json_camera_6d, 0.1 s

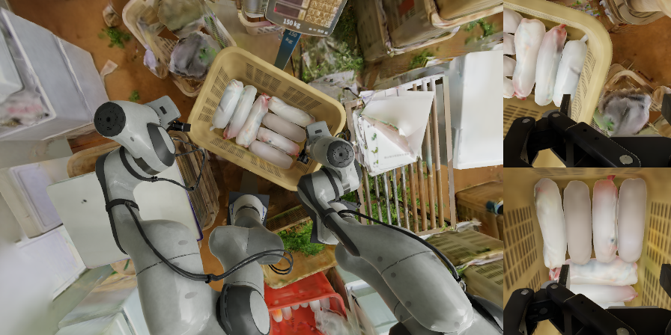R 226 -97 865, 0 -18 98, -48 86 16, 87. L -280 -157 747, 0 -18 98, -98 -20 -4, 87. Camera 1051, 0 18 -98
{"right": {"position": [0.226, -0.097, 0.865], "rotation": [0.876, 0.474, 0.088, -0.482, 0.862, 0.160], "gripper": 0.087}, "left": {"position": [-0.280, -0.157, 0.747], "rotation": [-0.203, 0.963, 0.177, -0.979, -0.199, -0.035], "gripper": 0.087}}

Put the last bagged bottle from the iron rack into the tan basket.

{"right": {"position": [0.248, -0.052, 0.831], "rotation": [0.864, 0.495, 0.095, -0.504, 0.851, 0.148], "gripper": 0.088}, "left": {"position": [-0.280, -0.157, 0.747], "rotation": [-0.201, 0.963, 0.177, -0.980, -0.198, -0.035], "gripper": 0.088}}
